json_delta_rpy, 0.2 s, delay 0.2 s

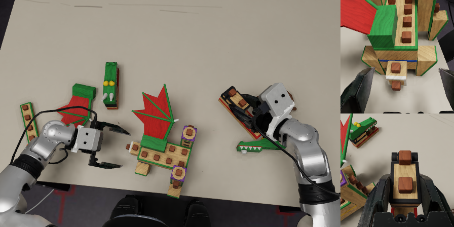R 360 -160 219, 58 65 -48, 71 -70 -8, 31. L 250 105 101, -5 -89 -46, -99 11 -10, 77. Camera 99 -30 919, 30 3 -95, 9 -100 0

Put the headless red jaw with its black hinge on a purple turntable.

{"right": {"position": {"x": -24.5, "y": 35.6, "z": 4.9}, "rotation": {"roll": -0.3, "pitch": -2.1, "yaw": 11.5}, "grip": 0.00}}
